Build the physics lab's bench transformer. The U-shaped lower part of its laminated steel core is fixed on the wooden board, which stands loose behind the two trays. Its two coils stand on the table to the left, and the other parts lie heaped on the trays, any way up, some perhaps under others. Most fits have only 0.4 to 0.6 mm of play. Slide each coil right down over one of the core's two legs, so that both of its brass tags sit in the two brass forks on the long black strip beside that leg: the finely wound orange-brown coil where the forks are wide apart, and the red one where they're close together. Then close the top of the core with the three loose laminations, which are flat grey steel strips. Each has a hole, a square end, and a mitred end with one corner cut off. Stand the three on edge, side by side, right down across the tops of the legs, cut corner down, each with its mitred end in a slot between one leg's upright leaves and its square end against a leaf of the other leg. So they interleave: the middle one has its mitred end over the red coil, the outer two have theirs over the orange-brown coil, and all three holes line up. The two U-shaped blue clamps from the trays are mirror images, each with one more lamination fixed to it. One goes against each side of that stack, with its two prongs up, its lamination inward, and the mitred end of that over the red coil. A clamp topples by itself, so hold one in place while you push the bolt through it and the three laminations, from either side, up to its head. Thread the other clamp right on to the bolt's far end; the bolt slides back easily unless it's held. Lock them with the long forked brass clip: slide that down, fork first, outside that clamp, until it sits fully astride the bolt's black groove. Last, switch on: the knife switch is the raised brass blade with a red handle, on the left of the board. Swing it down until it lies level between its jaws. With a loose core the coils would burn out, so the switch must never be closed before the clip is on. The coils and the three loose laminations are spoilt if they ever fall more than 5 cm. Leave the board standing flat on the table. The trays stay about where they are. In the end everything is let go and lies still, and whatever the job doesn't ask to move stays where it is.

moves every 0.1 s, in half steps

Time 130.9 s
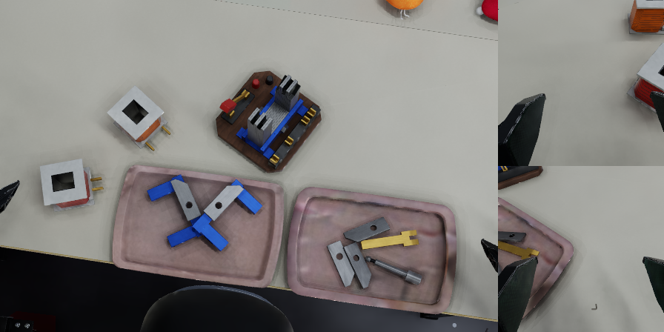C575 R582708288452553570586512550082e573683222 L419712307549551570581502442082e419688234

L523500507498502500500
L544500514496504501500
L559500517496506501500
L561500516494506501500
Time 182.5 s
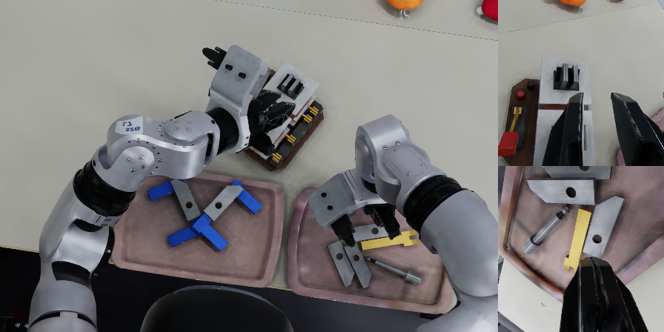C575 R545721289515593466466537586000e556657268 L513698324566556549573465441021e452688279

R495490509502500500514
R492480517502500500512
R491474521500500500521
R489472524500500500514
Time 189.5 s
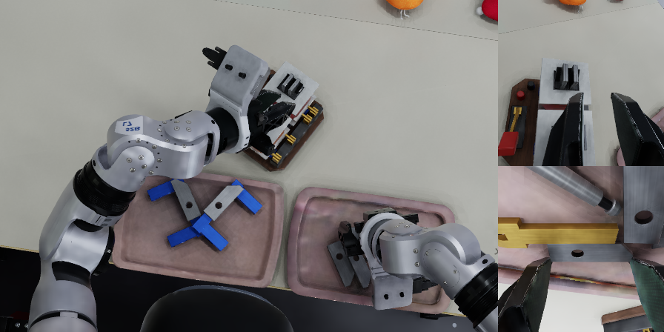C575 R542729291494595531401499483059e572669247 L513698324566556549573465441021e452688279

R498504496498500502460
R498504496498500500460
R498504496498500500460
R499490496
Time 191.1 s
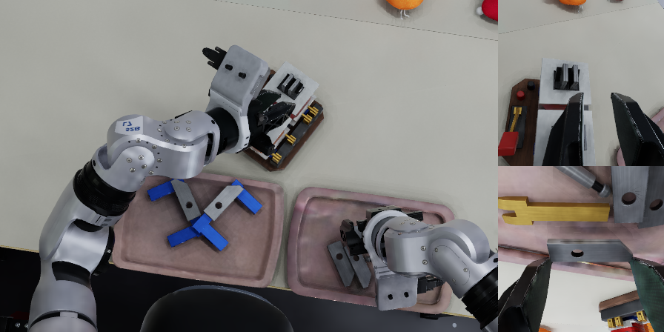C575 R541723290494595530401499483059e573665246 L513698324566556549573465441021e452688279

hold
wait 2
R489490506508494501490 L482502500497506492500
R475480511516490502490 L466502502492510485500
R468474514520486501490 L454504500487514477500
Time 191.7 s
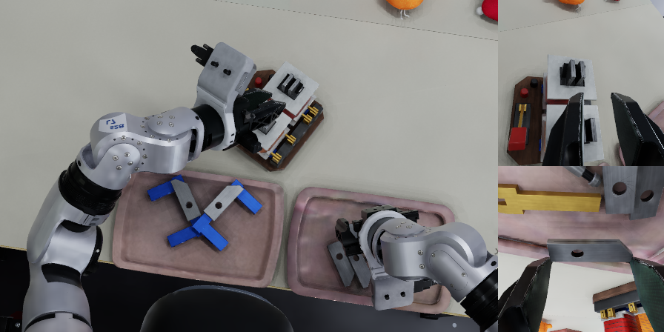C575 R539721291491593535402498480059e573665246 L509698324572554545568460439021e448688278

R468474514520488501490 L455502496484518472500
R470476514518488502490 L462500485484518468500
R470476514519488504490 L471494478484520468500
R470476514521488503490 L483488466485520466500
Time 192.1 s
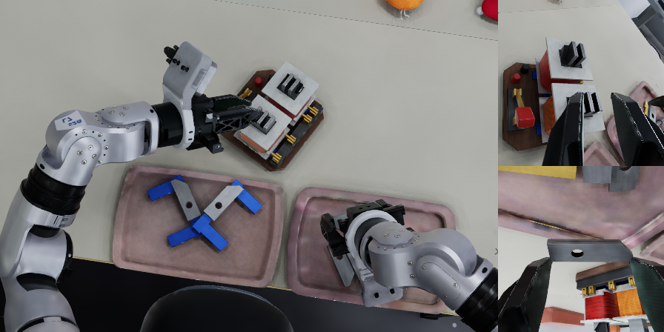C575 R533716294487589544404499473059e573665246 L503698321585543531552442437021e441688275

R468476514521486503490 L491486461485518466500
R468476514520486501490 L501486445485516466500
R468478514518488502490 L508478434487516463500
R466476515521488503490 L513474426487512465500
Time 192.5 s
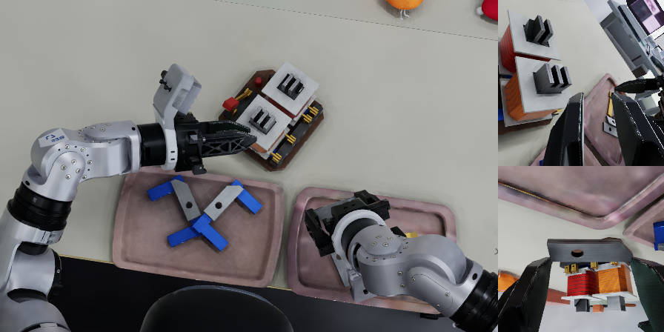C575 R528712295482584552406501466059e573665247 L502698313593530520536429439021e437691270

R468476514521488503490 L512474424488508469500
R466474515520488501490 L510478450493504481500
R466476515520486501490 L505484479499502490500
R468474514520488501490 L501492496
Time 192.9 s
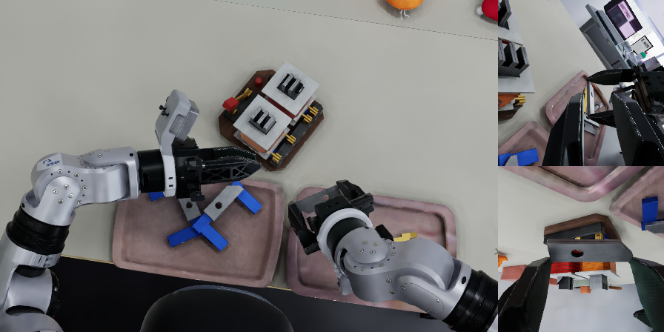C575 R522708298476576560409504459059e572666249 L504695304597519515525423441021e436695265

R470476514521488503490 Le512512496
R466474515521488503490 Le514512496
R468474514521488503490 L496502499
R468474514520486501490 L496504501
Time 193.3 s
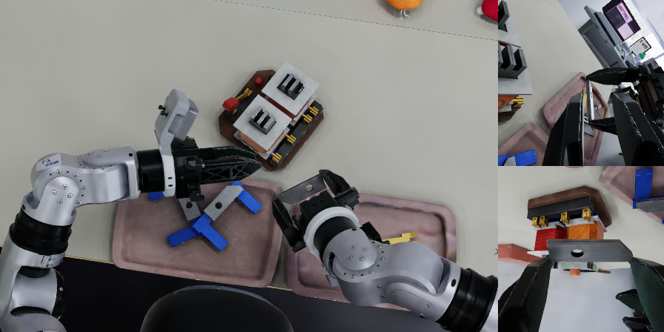C575 R516703300470568566412507453059e571667251 L504694304597518515524423441021e437696265

R470474514520488501490e492520513
R468474514521488503490e490522513
R473478512518490502490
R481482512516492500490
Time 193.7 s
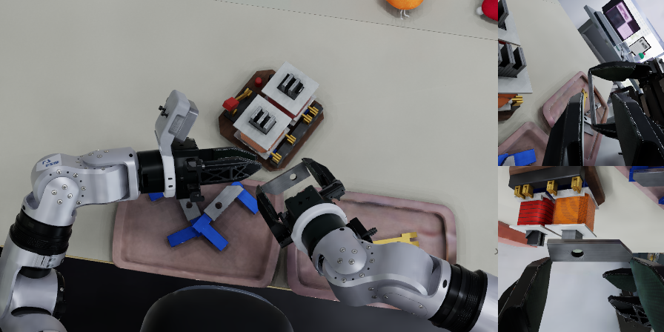C575 R511699302464561571415510448059e570670253 L504694304597518515524422441021e438697265

R483488508512494500490
R485488508510494501490 Le512510498
R485486508510494501490 Le512510498
R485486508510494501490
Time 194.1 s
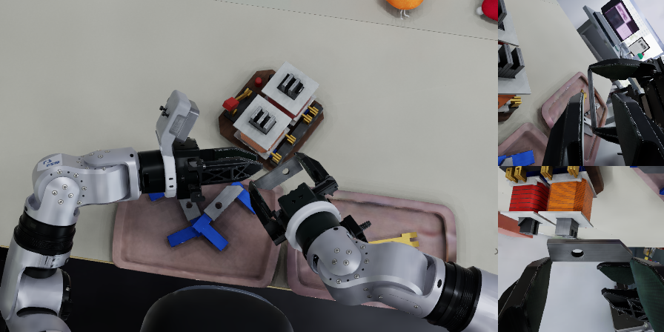C575 R509698303462557573416512446059e569671254 L504694304597518515523422442021e439698265

R485488508510494501490
R487490506508494501490
R493494505506496501490
R496496502
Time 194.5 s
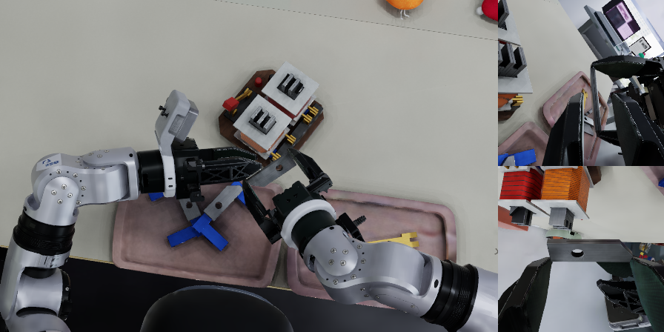C575 R507696303459554574418514444059e568671255 L504694304597518515524422442021e439698265

R498498502
hold
hold
L514504500500498500500
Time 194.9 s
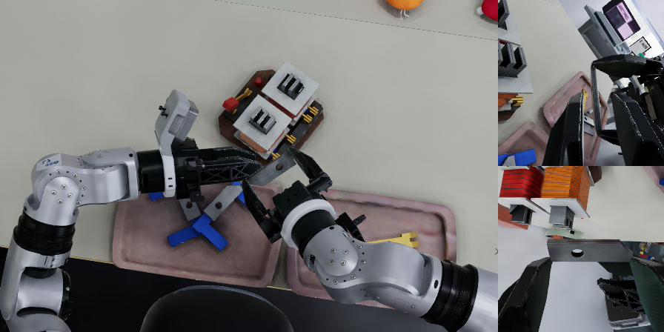C575 R507696304459553574418514444059e568671255 L504694304597518515524422442021e439698264

L524508501498496498500
L531508502498494498500
L522506499
L520504499
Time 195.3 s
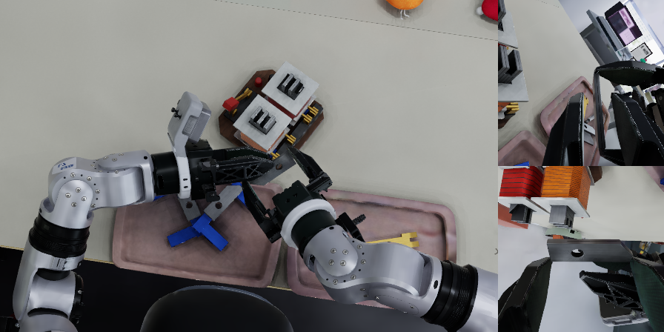C575 R506696304459553574418514444059e568671255 L508695304597518518525421444021e442700264

L518504500
L520504499
L518502502
L518502500
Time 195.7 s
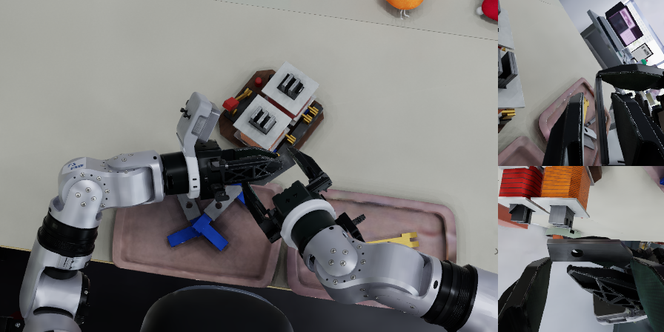C575 R506696304459553574418514444059e568671255 L511696305597518518525421444021e444700265

L518502500
L514500500
L510498499
L506498497502502500479
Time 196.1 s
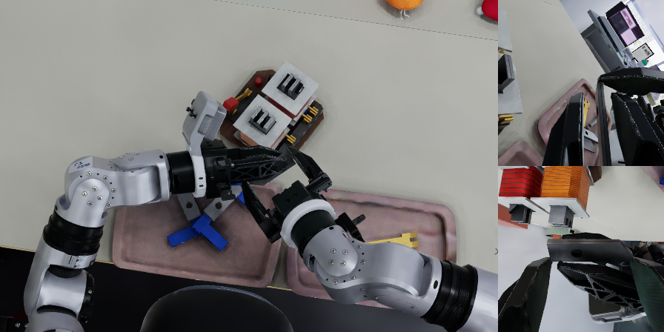C575 R506696304459553574418514444059e568671255 L512696305597518518525421444015e445700265

L506498497502502500479
L506498497502502500492
L504500499
L504500499
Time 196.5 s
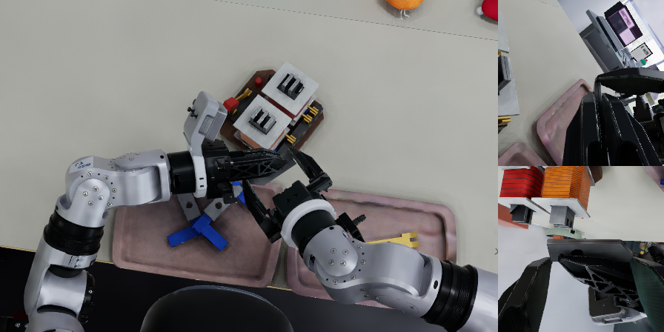C575 R507696304459553574418515444059e568671255 L512696305597517518525421443005e445700265

hold
hold
hold
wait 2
R498500500500500500514
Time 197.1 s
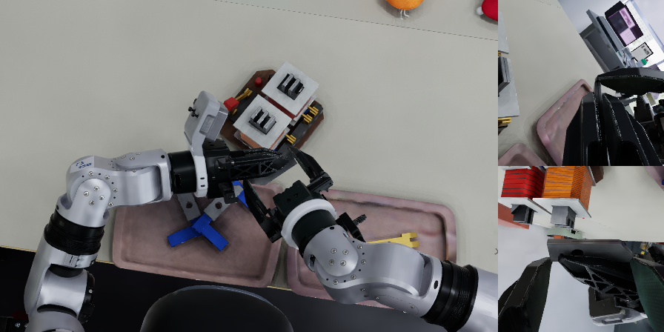C575 R507696304459553574418515445060e568671255 L513696305597518518525422443005e445700265

R498500500500500500509
R498500500500500500506
R504500501 L498496500
L498496500
L498496500
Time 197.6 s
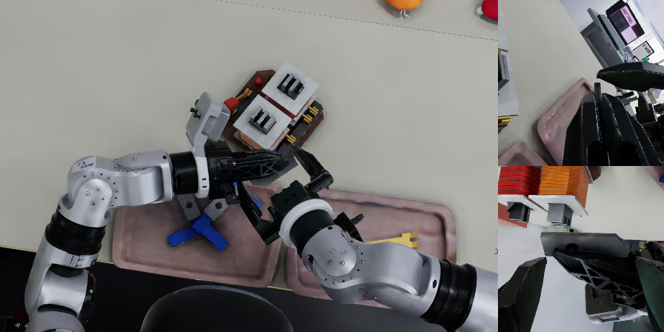C575 R506696304458553574418514444068e568671255 L513697305597518518525422443005e445700265

R509496491
R512490482
R519494477492500497500
R526504481485502494500
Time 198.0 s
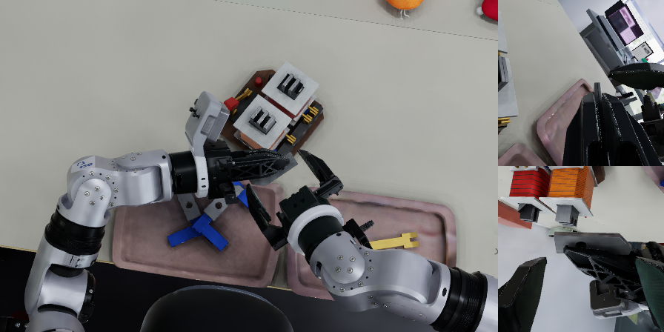C575 R510695302461555574418516445068e570669253 L513696305597518518525422443005e445700266

R541526493473502491500 L495496505505498509496
R551544503464504491500 L489490511512496519496
R566546514465506496500 L488486518521492525496
R571542515468504504500 L487486522524490529496
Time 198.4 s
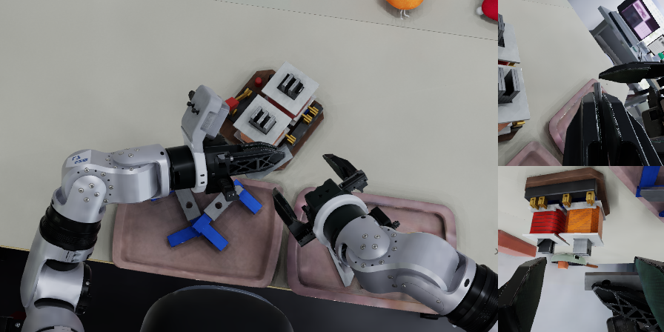C575 R519701302464569563417508444068e572665249 L511694307594527523535431437005e445698268

R552528509480502505500 L492492515517492520496
R540502513492500503500 L492492519517492520496
R538486513499500504500 L495494525521488523496
R541468517507502495500 L496494531528486529496
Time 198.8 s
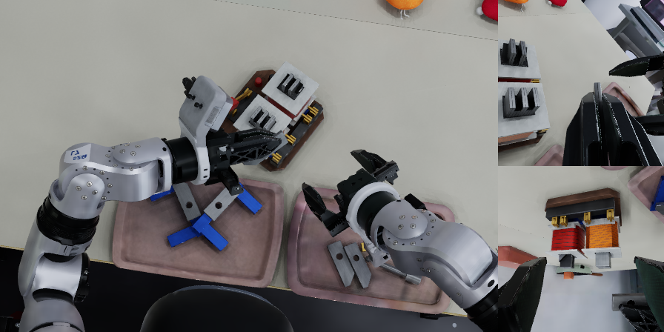C575 R526702304463572559417503444068e573663246 L510692310589534530545442432005e445695271

R528456514515500488500 L498500531528484533496
R513468508511498491500 L498504534528482533496
R504486503505498495500 L500508534528482533496
L503512536526482533496
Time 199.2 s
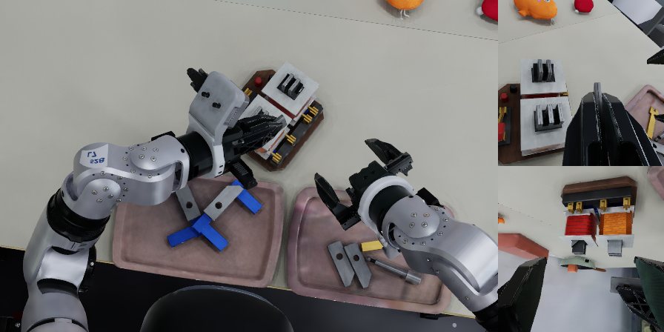C575 R529697306467570563417511445068e573660244 L511692316577544546562467429005e447693274

L503512538528482533496
L503516538528482533496
L503518538526480533496
L502510528519486522496
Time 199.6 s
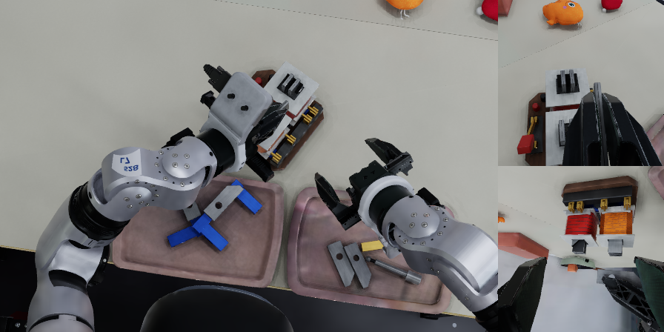C575 R529697306467570563417511445068e573660244 L512694320566548558571488430005e451691276

L499512526514486518496
L497512527514486518496
L499510526514486518496
L499508522514490514496
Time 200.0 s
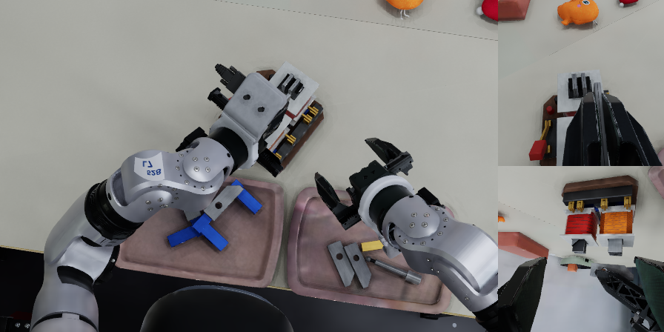C575 R529697306467570563417511445068e573660244 L513697324556550566576502435005e454691277

L499508520512490515496
L501506520512490515496
L501508520512490515496
L498508518510492513496
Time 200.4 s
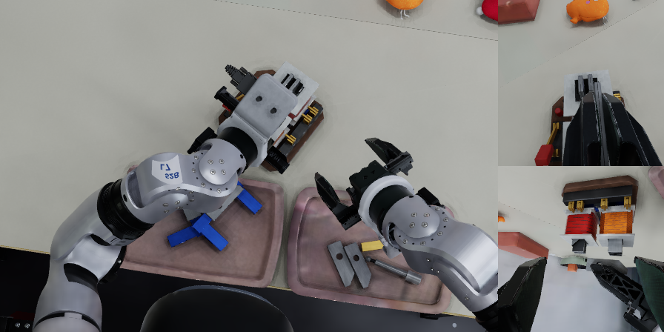C575 R529697306467570563417511445068e573660244 L513699326550550571577511438005e456690278

L498500514509494507496
L497496510506496503496
L497494508504496501496
L497496506
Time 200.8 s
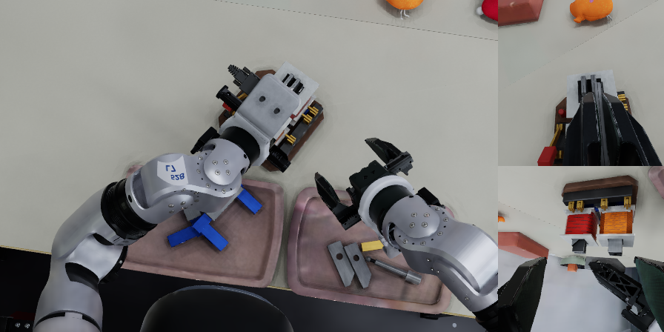C575 R529697306467570563417511445068e573660244 L513699326548550572578513438005e456690278

L497496506
L499496506
L499496504
hold
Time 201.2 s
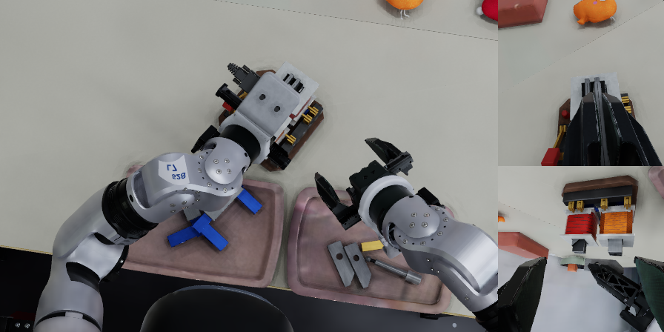C575 R529697306467570563417511445068e573660244 L513699327547549573579514440005e456690278

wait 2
L500504500502500498496
L500510502503500496496
L502512500
L502510500
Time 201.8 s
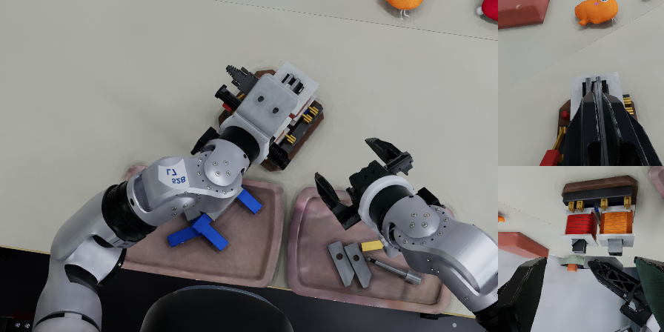C575 R529697306467570563417511445068e573660244 L513700328547548574579514440005e455691277

L502508498
L502510498
L500510498
L500508498
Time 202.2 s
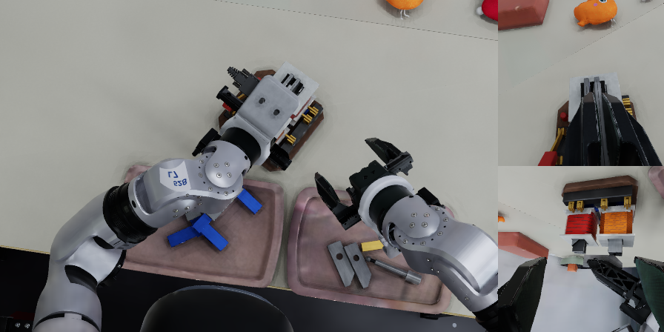C575 R529697306467570563417511445068e573660244 L513700328548547574579514440005e455691277

L500508498
L500506498
L500506498
L500506498
L500504498
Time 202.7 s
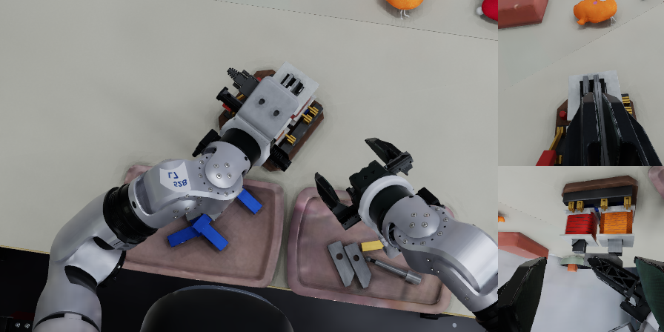C575 R529697306467570563417511445068e573660244 L513701327548547574579514440005e455692277

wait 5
L504500498
L503500496
L503502496
L503502496
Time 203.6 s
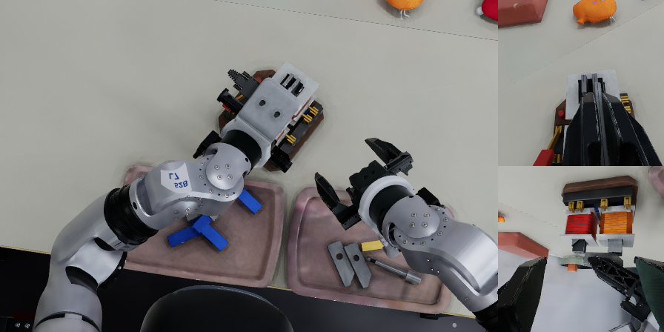C575 R529697306467570563417511445068e573660244 L513701327548547574579514441005e456692277

L505502495
L504504498
L502506498
L500508500495500495496
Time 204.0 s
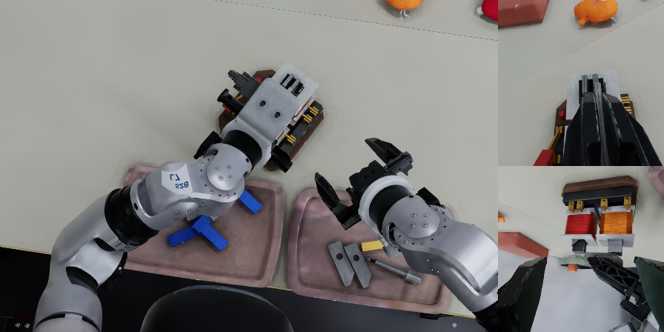C575 R529697306467570563417511445068e573660244 L513701327547547575580514441005e455692277

L500510498491500491496
L500508498488502487496
L500510500486502486496
L500512500486502486496
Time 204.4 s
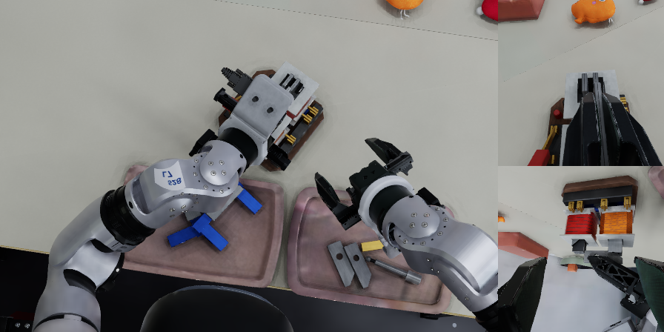C575 R529697306467570563417511445068e573660244 L513702328551547572580505441005e455693276

L498514500486500488496
L498512498491500493496
L498508498494500497496
L500506498
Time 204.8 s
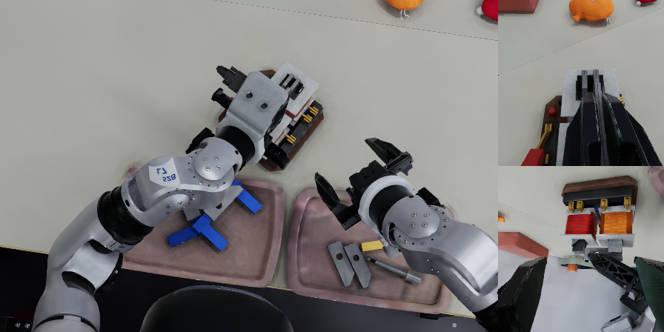C575 R529697306467570563417511445068e573660244 L513703328553547571580499441005e454694275

L500504498
hold
hold
hold
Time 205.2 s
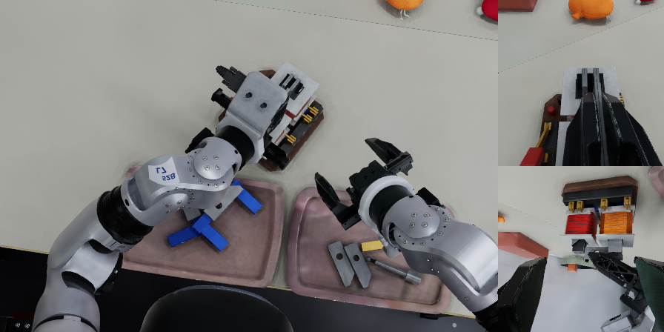C575 R529697306467570563417511445068e573660244 L513703328553548570580499441005e454694275

hold
hold
hold
hold
L500500500500502500514
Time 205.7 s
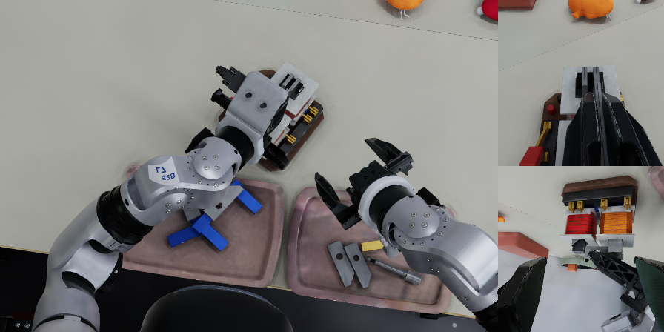C575 R529697306467570563417511445068e573660244 L513704328553548570580498440006e454694275

L500500500500502500511
L500500500502500500507
hold
hold
